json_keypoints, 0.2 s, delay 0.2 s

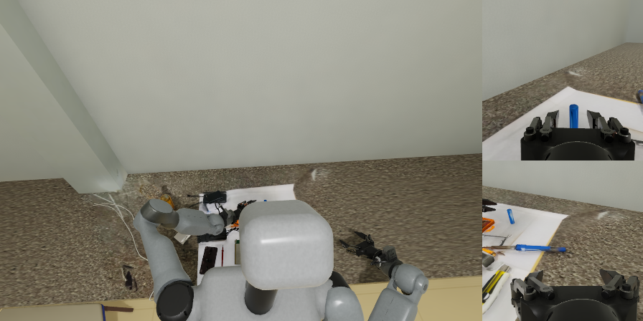R 300 -461 161, 77 28 -58, 36 -93 3, 89. L 546 -67 82, 53 -81 -26, -84 -55 -1, 46. Camera -130 33 1248, 65 -2 -76, -6 -100 -3
{"right": {"points": [207.6, -494.6, 230.7, 279.9, -410.4, 159.5, 319.3, -512.4, 162.8]}, "left": {"points": [482.7, 29.7, 113.8, 518.6, -85.1, 81.8, 573.8, -49.0, 82.3]}}

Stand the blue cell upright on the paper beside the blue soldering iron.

{"left": {"points": [470.3, 46.5, 143.9, 505.9, -68.5, 112.3, 561.2, -32.6, 112.6]}}
